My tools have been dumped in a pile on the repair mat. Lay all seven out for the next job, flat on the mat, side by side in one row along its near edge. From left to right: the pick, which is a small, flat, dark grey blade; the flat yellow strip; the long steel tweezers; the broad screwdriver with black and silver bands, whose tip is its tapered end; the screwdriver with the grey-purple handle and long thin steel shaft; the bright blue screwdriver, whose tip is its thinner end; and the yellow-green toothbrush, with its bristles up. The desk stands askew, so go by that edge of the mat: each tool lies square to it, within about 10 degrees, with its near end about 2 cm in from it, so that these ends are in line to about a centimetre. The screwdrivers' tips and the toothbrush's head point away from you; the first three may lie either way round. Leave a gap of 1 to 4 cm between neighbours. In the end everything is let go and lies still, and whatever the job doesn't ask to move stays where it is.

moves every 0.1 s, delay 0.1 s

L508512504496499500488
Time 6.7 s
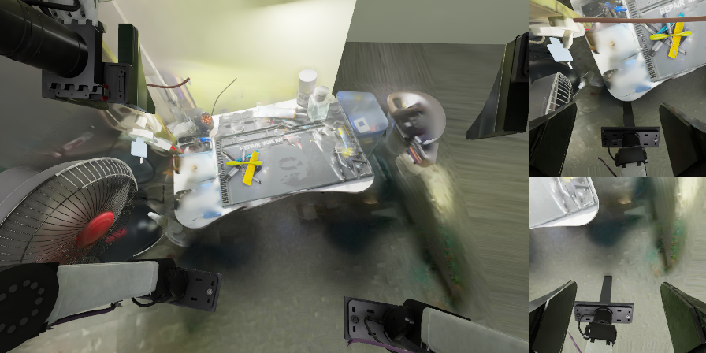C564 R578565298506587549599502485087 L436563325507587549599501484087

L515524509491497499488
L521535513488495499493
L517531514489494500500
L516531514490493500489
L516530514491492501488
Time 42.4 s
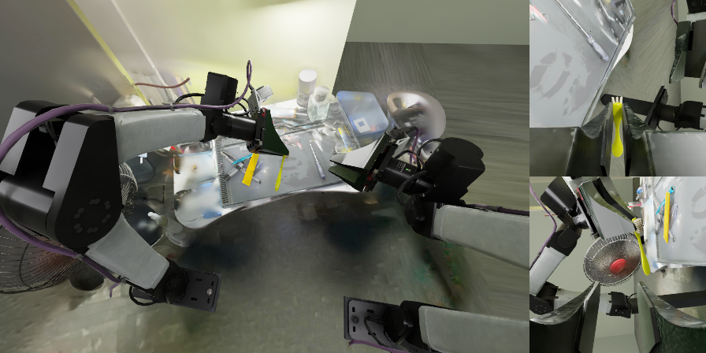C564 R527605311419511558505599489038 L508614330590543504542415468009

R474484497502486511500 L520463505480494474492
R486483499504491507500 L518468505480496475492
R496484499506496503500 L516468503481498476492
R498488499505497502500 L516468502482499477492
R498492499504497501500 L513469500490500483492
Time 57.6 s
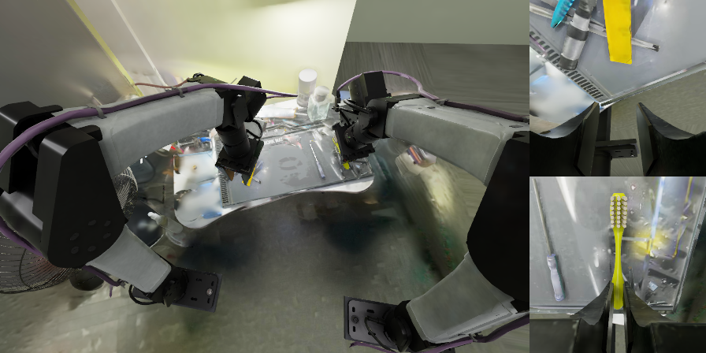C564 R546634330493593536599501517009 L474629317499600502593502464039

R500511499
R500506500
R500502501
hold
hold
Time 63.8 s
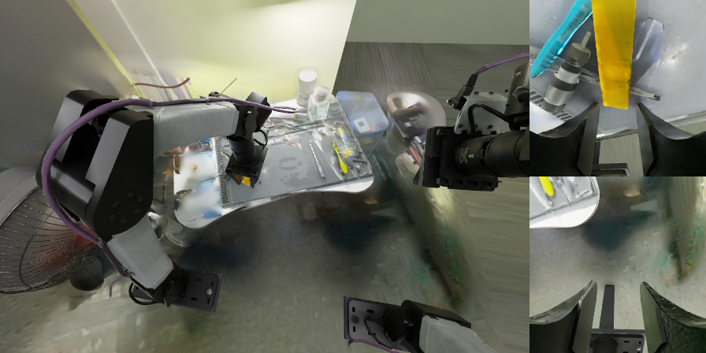C564 R573600296506589546599501485045 L476643320498600501596502471039

R499487497503500500500 L502502504
R500491498 L502502504
R500497498 L501502504
L501502504
L501502504
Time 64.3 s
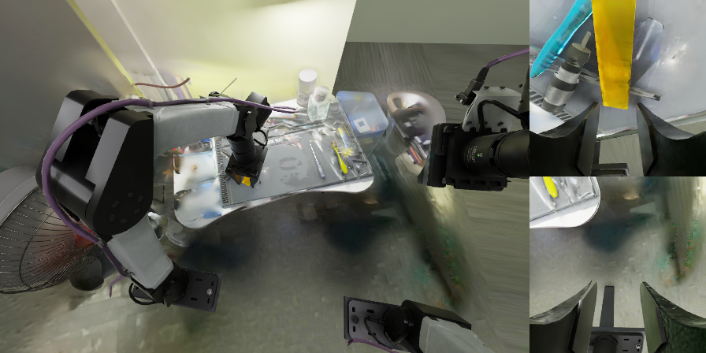C564 R573596296507587548599500485045 L476643320498600501596502471039

L502502504
L502502504
L502499506
L503496508
L503496508
L504497510
L502499507
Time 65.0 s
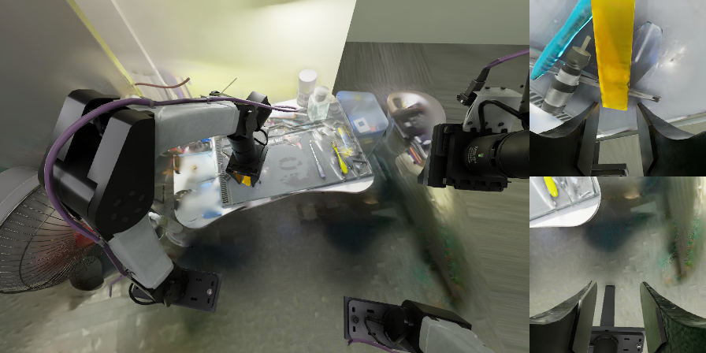C564 R573596295506587548599501485045 L476643321499600501596502472039

L502501507
L502501506
L502501506
L502501506
L501501506
L501501506
L501501506
L501501505
L501501505
L501495506
L501490506
L502491506
L501491506
L500494503
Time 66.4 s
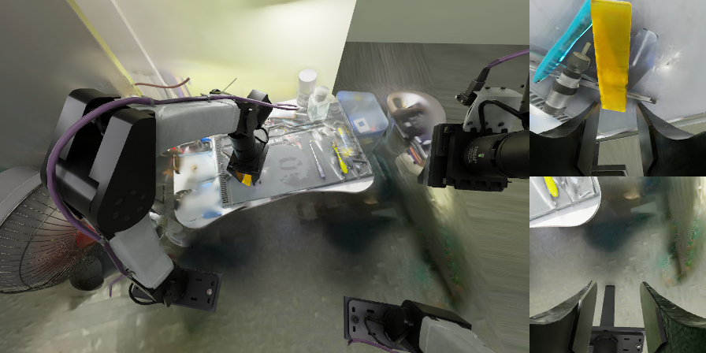C564 R573596295506587548599501485045 L477642322499600502596501472039

L499496503
L500497503
L500498503
L500499503
L500499503
L500499503
L500499503
L500499503
L500499503
L500499503
L500499503
L500498503
L500499503
L500499503
L500499503
L500499503
L500499504
L500499503
L500499503
L500499503
L500499503
L500499503
L500499503
L500499503
L500499503
L500499503
L500499504
L500499503
L500499503501499499462
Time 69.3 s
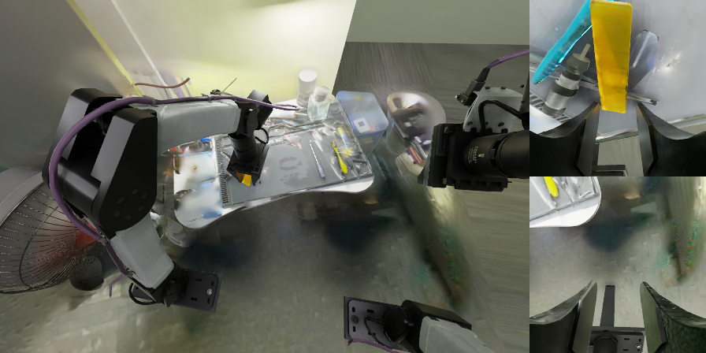C564 R573596295506587548599501485045 L477643322499600501596501472039

L500499503501499499462
L499499503501500500477
L499499503500500500477
L499498503501500500477
L499491504502500499490
L500485505504500498490
L500473505507500496490
L501461506509500495490
L510453503509494494490
L517450498507488495490
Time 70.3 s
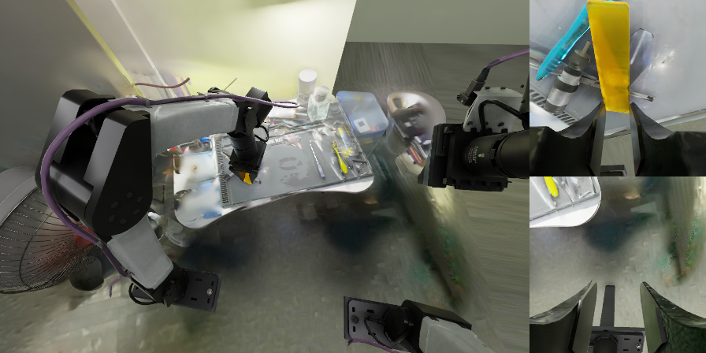C564 R573596295506587548599501485045 L478640323501600505596500473025

L530459490500480497490
L541467482494474499490
L544478478490471501490
L541492475486468503490
L529506477486472505490
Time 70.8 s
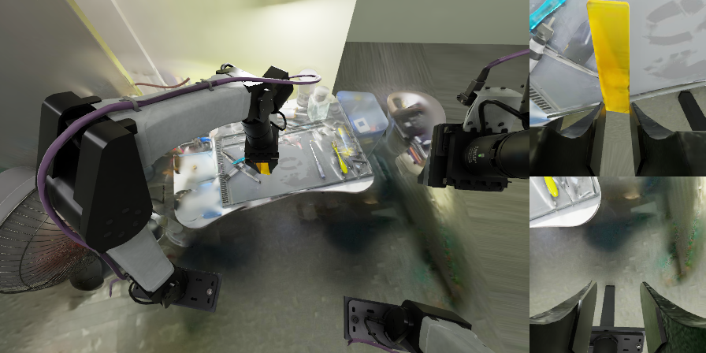C564 R573596295506587548599501485045 L491628323504600507600496497025

L521510480488477504490
L513514487492485503490
L509517493495491501490
L506510496496495500490
L506503497498498498490
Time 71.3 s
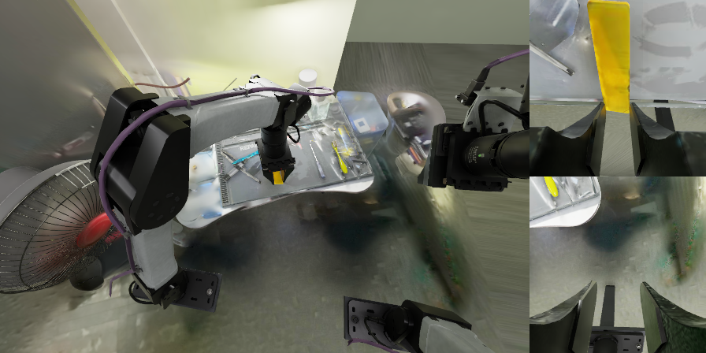C564 R573596295506587548599501485045 L496636319497600497598503519025

L506498497
L505496497
L504496496
L504496496
L504496495
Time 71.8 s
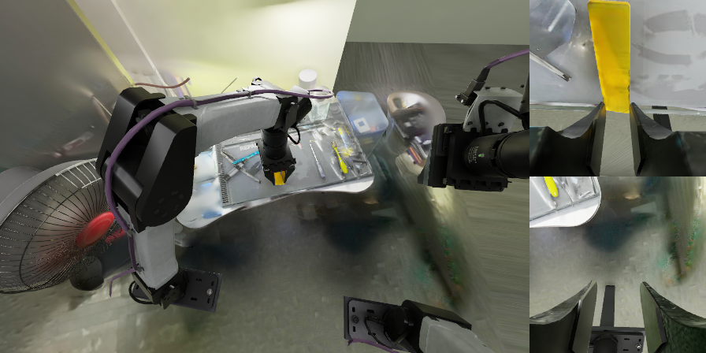C564 R573596295506587548599501485045 L497638319497600497598504521025

L504496495
L504495495
L504495495
L503495495
L503496495
L503495495
L504495495
L503496495
L504495495
L504495495
L503495495
L504495495
L503496495
L503496495
L503495495
L503496495
L503496495
L504495495
L505499496498501498490
L506503498497502498490
L506503498497502498490
L507504499497502498490
L508501501497503496490
L509499502498503496490
L510500503498503496490
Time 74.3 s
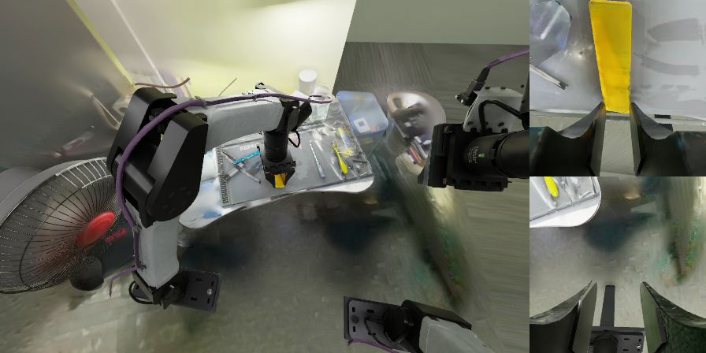C564 R573596295506587548599501485045 L497642318496600494598506521025

L510501503498504496490
L509501503498504496490
L508499502498504496490
L506499500498503497490
L505499500498503497490
